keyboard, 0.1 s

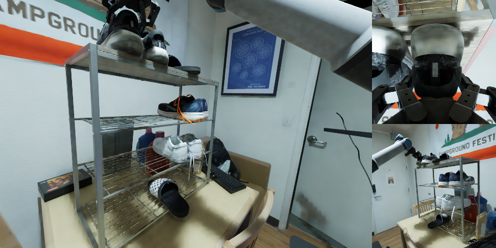R -190 -202 445, -52 64 56, -73 0 -68, 70. Camera 515, 1 16 99, 100 -6 0

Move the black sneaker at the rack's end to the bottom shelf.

> d16 r4 s18 k1 x39
